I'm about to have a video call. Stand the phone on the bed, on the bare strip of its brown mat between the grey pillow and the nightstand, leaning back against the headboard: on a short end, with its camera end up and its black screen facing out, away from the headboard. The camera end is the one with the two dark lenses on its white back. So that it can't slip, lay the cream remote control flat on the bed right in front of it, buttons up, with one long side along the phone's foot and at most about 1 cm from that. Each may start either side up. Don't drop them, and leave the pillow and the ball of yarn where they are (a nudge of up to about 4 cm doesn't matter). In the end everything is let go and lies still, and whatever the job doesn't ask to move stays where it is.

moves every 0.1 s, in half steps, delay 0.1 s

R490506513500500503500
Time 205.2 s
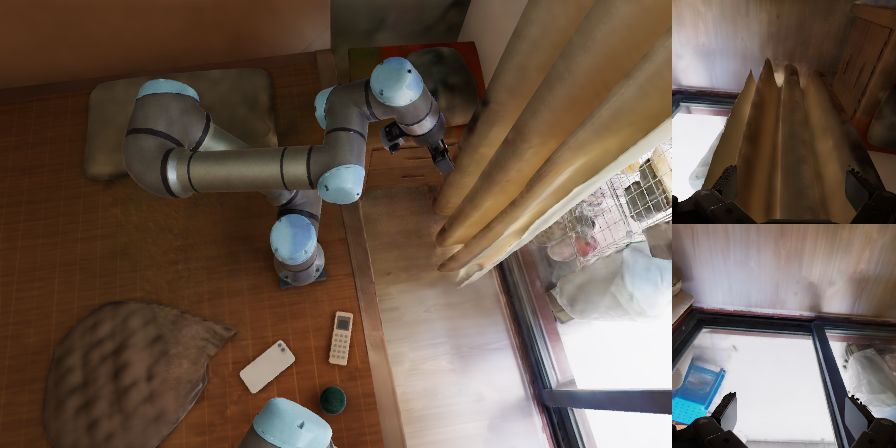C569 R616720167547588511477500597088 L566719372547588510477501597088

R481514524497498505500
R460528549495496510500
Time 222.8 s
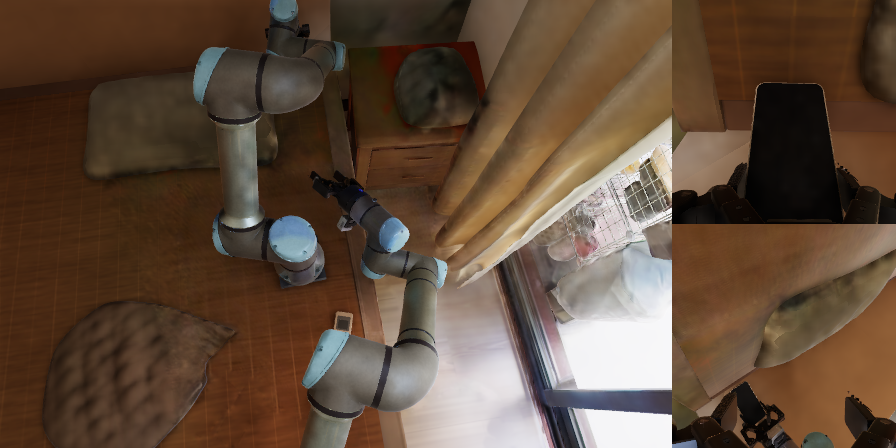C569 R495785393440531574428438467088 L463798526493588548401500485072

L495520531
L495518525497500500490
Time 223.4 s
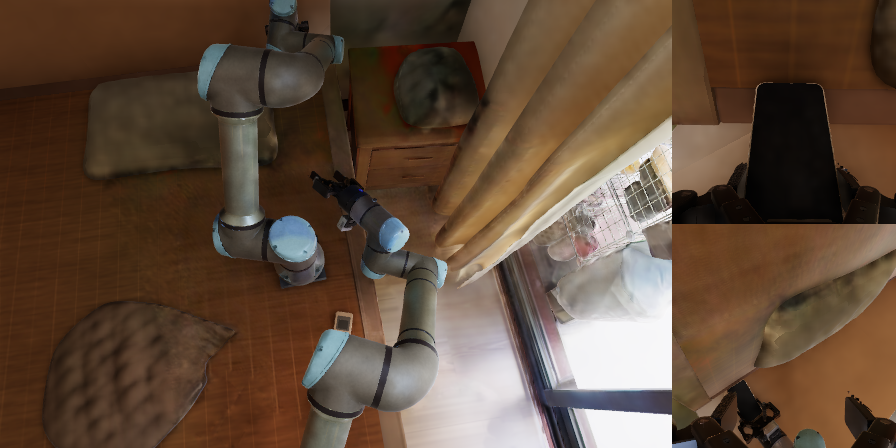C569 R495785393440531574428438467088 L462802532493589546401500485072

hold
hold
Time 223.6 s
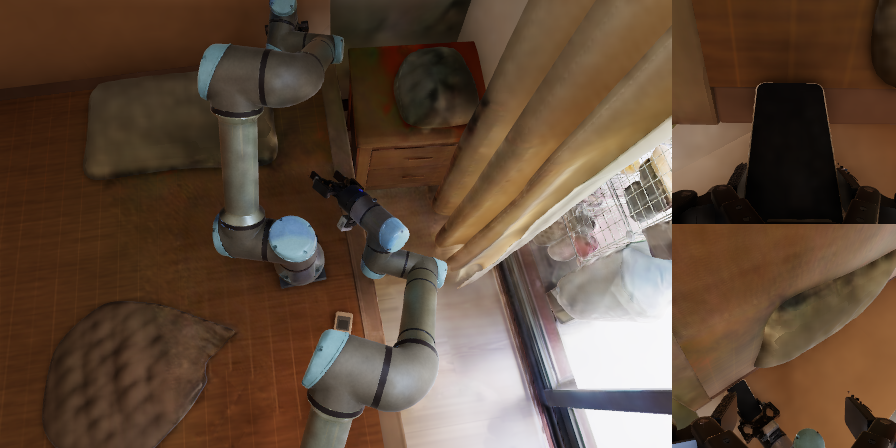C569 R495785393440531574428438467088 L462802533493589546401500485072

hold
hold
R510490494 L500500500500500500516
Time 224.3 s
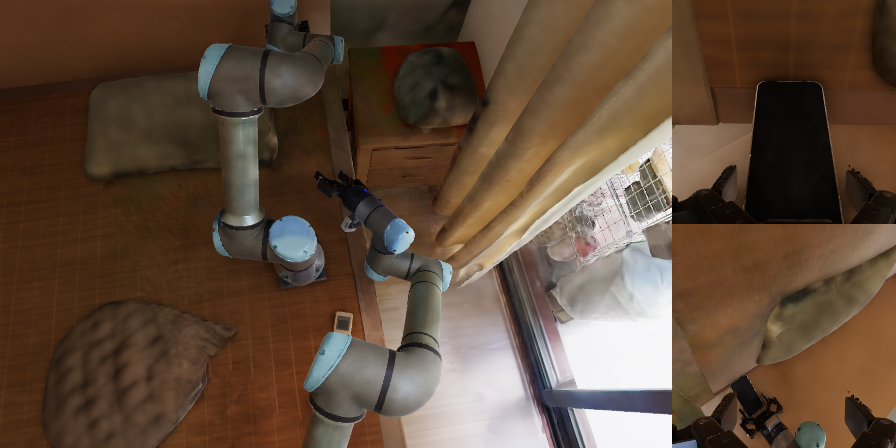C569 R501779390442532575427438471088 L462803533493589546401500485088

R588404452494512500500 L502468487
R596394443494514500500 L513442466497504503500
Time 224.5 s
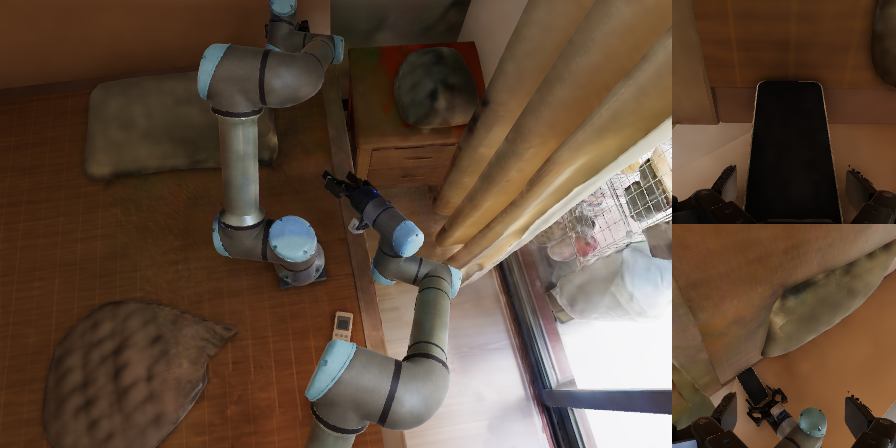C569 R508771386445534576426438474088 L462800532493589546401500485088

R594392441494514500500 L523430449495508504500
R593394440496516498500 L551432412490520513500
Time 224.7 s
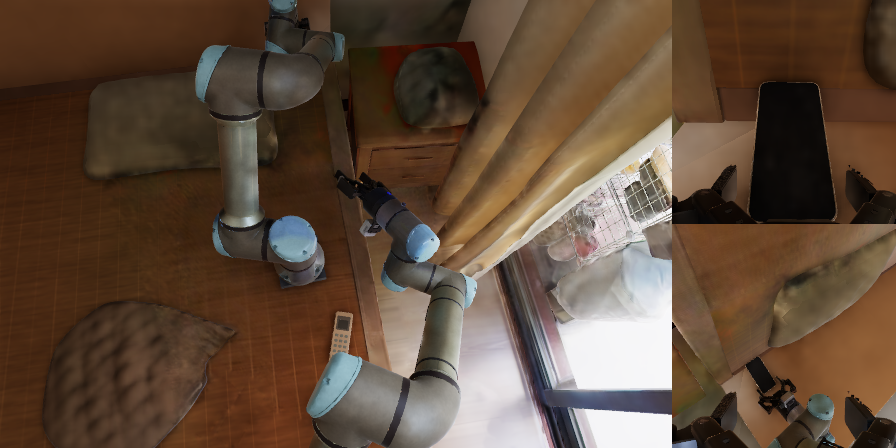C569 R517762381448535578425437479088 L464794528493589545401499487088

R592394438496516498500 L569446386486530520500
R592398435496516498500 L585472362482540525500
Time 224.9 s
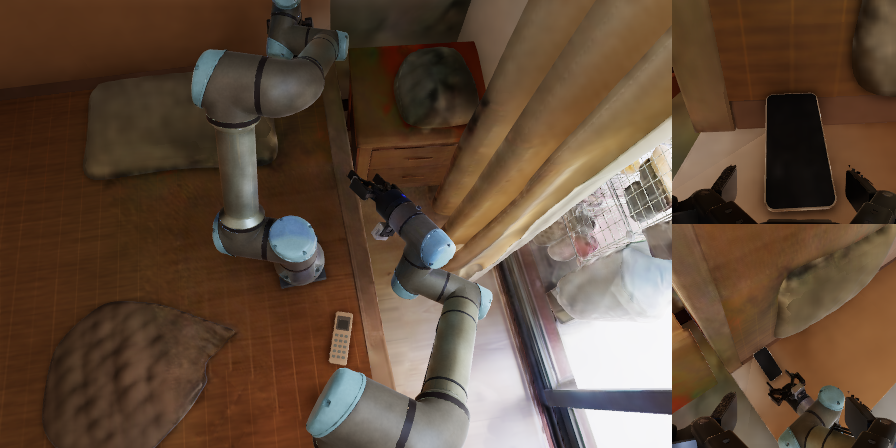C569 R523755377451536579424437482088 L468790521492590543400495492088

R591398434496516498500 L580486359481542527500
R591398431496516498500 L579504355481544527500
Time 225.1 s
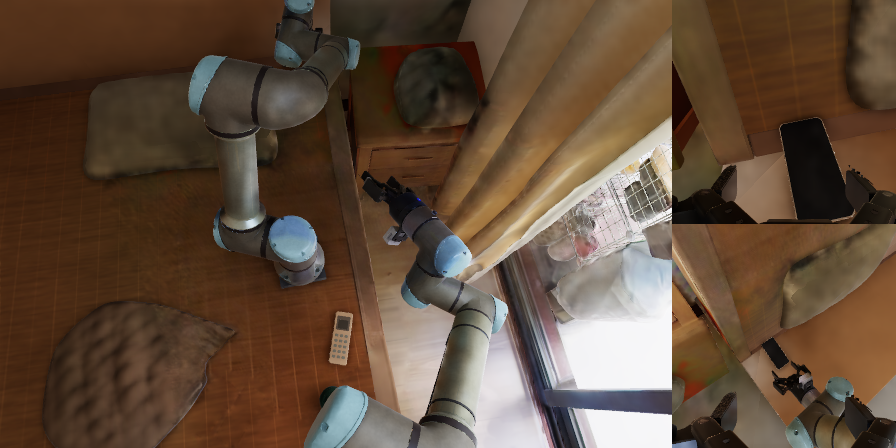C569 R534744370456538581423437488088 L477788506489592538402485509088

R588398428497518500500 L576506354481546527500
R588398425497518500500 L572512353481546527500
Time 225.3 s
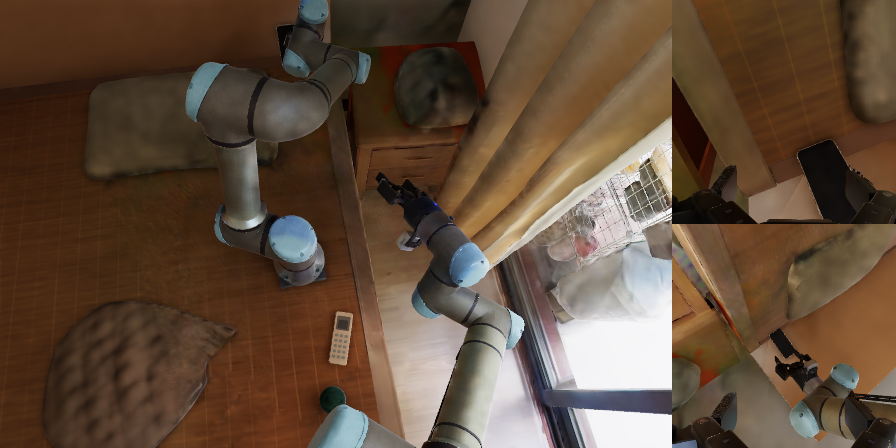C569 R540737365460539583423437492088 L482788496487593535404479520088

R586400425499518498500 L569512352481546527500
R587402423497518497500 L568516351482546525500
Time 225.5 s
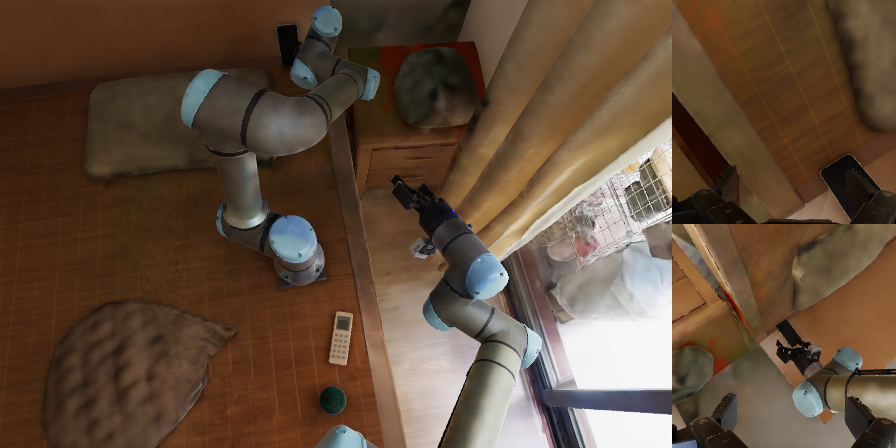C569 R548728358464540585422437497088 L489789483484594531410473535088

R586402422497520497500 L568514351483546523500
R585402420497520497500 L565516351483546523500
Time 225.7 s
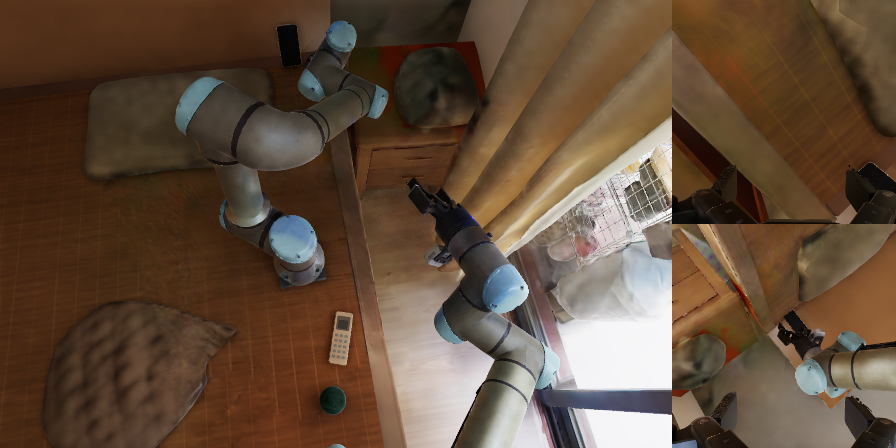C569 R558718350471541586422438503088 L497791466480594528421468553088

R583402419499520498500 L563514352483546523500
R573416425499518498500 L562518350484548521500
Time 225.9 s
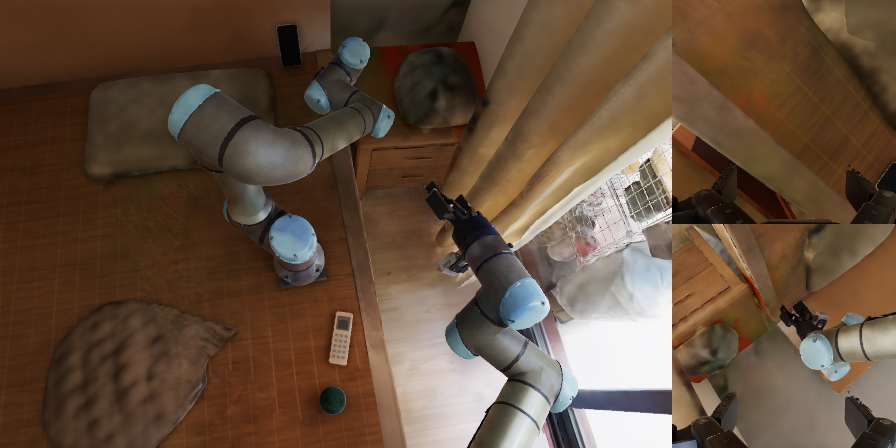C569 R563711345475542588422438507088 L501792456478594526429467562088

R564424433499516498500 L562518350483550520500
R545442451500512497500 L559520347484550519500
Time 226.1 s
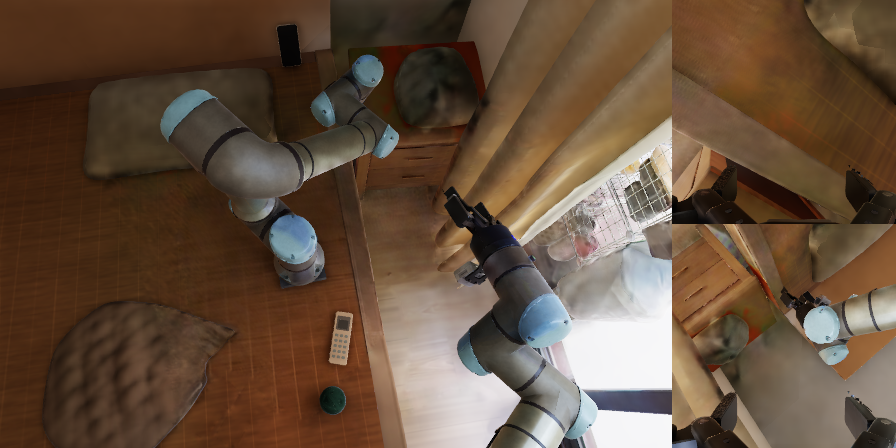C569 R570704338480542589422438512088 L507794443476594524441466574088

R536454462500510497500 L558520349484550519500
R517476480 L554522347484552519500
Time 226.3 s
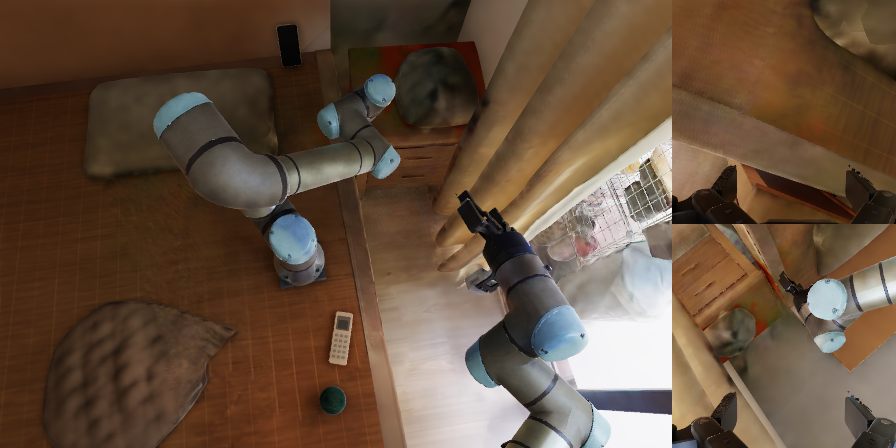C569 R575698333485542589422439515088 L514796426474594523460467585088

R508488491 L551522347483552517500
R499496498 L546522343483554517500
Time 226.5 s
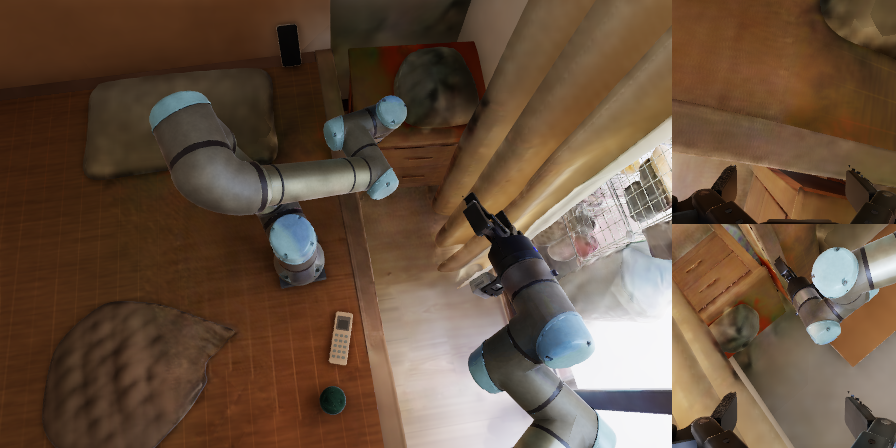C569 R576697332486542589422439516088 L518798412472593523477470593088

R499496498 L541522344483556517500
L534522342484558519500
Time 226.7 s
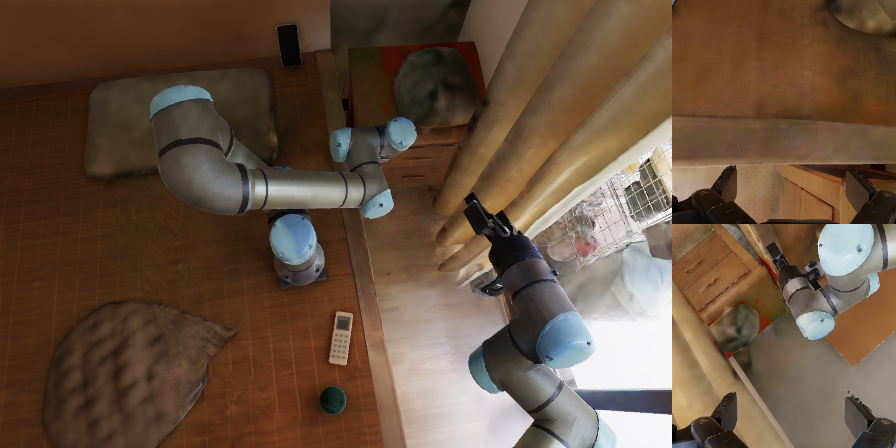C569 R576697332486542589422440516088 L523799398471593523494474597088

L529520342486558517500
L522518340486556514500
